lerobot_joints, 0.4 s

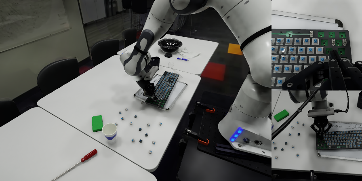R joints -14 50 1 -104 -15 117 -7, 434 -144 53, -61 -7 -79, -8 100 -3, 4. Camera 154 567 689, 41 -68 -60, -87 -50 -2
{"j1.pos": -14.2, "j2.pos": 49.8, "j3.pos": 1.0, "j4.pos": -103.8, "j5.pos": -15.2, "j6.pos": 116.8, "j7.pos": -6.9, "grip.pos": 4}

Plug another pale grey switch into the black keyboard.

{"j1.pos": -14.8, "j2.pos": 44.5, "j3.pos": 1.9, "j4.pos": -108.4, "j5.pos": -14.8, "j6.pos": 117.3, "j7.pos": -8.4, "grip.pos": 19}
